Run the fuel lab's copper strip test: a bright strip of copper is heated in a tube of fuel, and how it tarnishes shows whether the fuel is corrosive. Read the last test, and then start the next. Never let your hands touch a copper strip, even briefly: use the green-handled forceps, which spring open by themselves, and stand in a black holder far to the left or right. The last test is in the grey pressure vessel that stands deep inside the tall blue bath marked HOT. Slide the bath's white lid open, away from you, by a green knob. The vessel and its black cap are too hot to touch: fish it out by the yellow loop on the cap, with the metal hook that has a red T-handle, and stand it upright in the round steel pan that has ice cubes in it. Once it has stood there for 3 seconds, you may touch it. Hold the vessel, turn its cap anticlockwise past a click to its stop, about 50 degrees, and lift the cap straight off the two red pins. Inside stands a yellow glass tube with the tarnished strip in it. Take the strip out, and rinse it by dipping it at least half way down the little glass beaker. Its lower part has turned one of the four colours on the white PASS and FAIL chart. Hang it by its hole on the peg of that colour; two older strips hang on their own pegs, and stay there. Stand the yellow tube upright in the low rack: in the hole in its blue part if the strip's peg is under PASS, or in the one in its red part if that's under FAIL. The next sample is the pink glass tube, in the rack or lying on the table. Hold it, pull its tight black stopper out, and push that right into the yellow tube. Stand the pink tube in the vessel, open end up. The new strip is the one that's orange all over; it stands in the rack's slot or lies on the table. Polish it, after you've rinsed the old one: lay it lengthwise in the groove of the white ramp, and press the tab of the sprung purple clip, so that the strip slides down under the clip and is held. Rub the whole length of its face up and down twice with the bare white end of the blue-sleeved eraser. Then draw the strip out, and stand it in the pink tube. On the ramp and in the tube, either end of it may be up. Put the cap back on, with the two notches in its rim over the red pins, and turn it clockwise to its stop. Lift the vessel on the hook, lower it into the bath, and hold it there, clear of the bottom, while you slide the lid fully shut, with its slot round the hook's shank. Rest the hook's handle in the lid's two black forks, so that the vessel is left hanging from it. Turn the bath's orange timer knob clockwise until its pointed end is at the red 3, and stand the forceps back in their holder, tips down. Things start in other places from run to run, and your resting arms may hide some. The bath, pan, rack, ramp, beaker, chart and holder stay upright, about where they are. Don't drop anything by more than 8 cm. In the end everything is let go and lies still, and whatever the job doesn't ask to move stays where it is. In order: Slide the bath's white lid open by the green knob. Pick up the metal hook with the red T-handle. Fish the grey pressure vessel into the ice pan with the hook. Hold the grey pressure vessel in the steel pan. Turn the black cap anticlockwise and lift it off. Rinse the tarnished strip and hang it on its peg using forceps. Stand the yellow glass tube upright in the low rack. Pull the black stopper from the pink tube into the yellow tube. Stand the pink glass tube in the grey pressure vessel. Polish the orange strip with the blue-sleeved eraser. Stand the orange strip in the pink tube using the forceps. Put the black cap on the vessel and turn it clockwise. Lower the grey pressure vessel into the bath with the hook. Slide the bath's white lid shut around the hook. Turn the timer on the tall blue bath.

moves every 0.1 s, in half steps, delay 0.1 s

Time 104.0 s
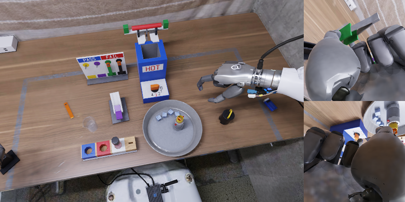C563 R546654337453586480557513419039e625603247 L376648285434528570572499569023e397573152

R401514571513480495500 L644482515507534504500e506512493
R438522552507488497500 L643480519512538503500
R464518535504494499500 L643480519513540505500
R488512518 L643484519511542505500
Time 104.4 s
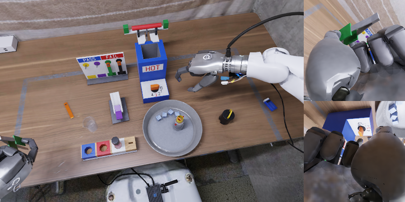C563 R531658349460590483567516427039e613608263 L407644289455519587589499546023e397574153

R493504505 L645482519511544505500
L645480519513546507500
L643482519513548507500e480524553
L643482519513548505500e478526565
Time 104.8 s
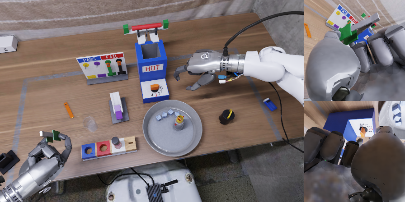C563 R530658349460590483567516428039e612609264 L432641292480511597598501520023e393575161

L641482520513548505500
L641486520513548507500
L639492518512548509500
L639496518512546509500e482542602
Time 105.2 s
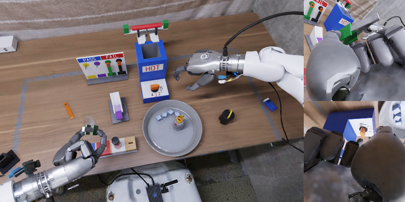C563 R530659349459590483567517428039e612609264 L463638297517501599598505483023e388579178

L641500518513546507500
L667498524515550507500e532686562
L706490532517560506500e550706599
L745482541520564504500e567700644
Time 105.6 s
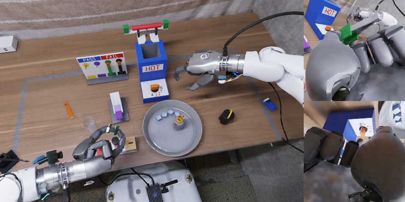C563 R530659349459590483567517428039e612609264 L476642298532500595594512468023e390593190

L765478541520568504500e579676681
L758484536520562504500e585636692
L731496530515552505500e585592684
L656504518510534502500
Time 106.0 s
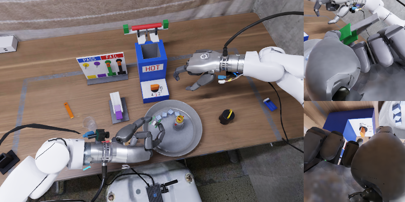C563 R530659349459590483567517428039e612609264 L514641305561492579579519441023e400615208

L578514509504516501500
L528514504e505494532
L513504499e494488519
hold
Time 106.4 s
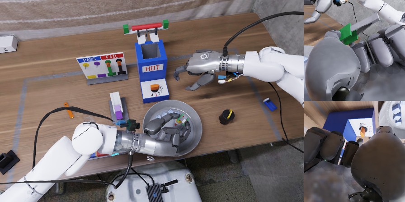C563 R530659349459590483567517428039e612609264 L524643307566491575575520437023e406619221

hold
hold
hold
L498516502503502505500
L493534505507502508500
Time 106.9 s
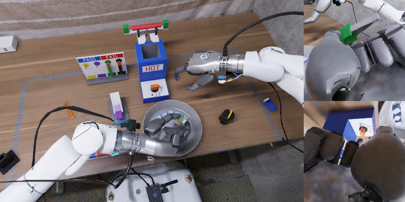C563 R530659349459590483567517428039e612609264 L524644306566491574574521436023e406618222

L495532505503502505500e490482518
L499520504e487474524
L495510505
L492506508
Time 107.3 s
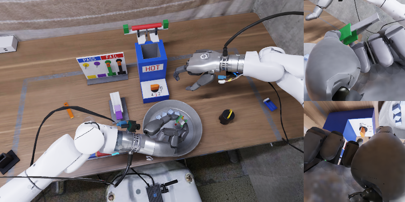C563 R530659349459590483567517428039e612609264 L523648307567491573573524436023e405616225

L487504512492502490500
L484506515483504482500e498482530
L484514517481502482500e501482535
L484520517483504484500
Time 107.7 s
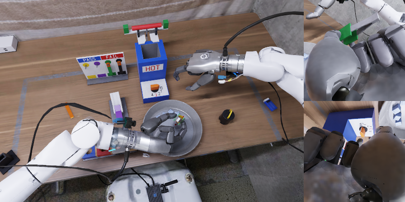C563 R530659349459590483567517428039e612609264 L521648310568490573574510433023e405615228

L492516507490502492500
L497510505
L502502500500500500484
L500500500500500500484
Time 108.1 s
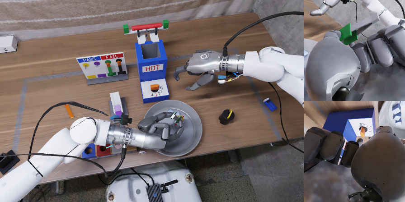C563 R530659349459590483567517428039e612609264 L520650311568491573573504432018e406614231

L500500500500500500492
L500500500500500500492
L500500500500500500492
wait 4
L500492500
L500484500
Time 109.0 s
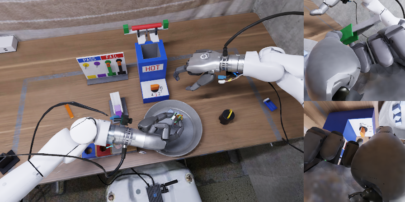C563 R530659349459590483567517428039e612609264 L520650311568491573573504432018e405613231

L502462500
L502444502e474460515
L502424502e468450518
L501422496
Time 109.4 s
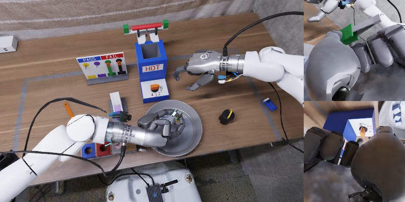C563 R530659349459590483567517428039e612609264 L520641311568491573574503432018e402609232

L499422496
L494422499
L454440502500490500490
L418456501498480502490e446440447
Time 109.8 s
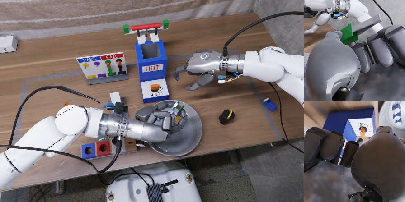C563 R530659349459590483567517428039e612609264 L518628311567491574574503433018e397601231

L385482502495468503490e440430417
L374494497495464503490
L366506493491458502490
L366508495491454502490
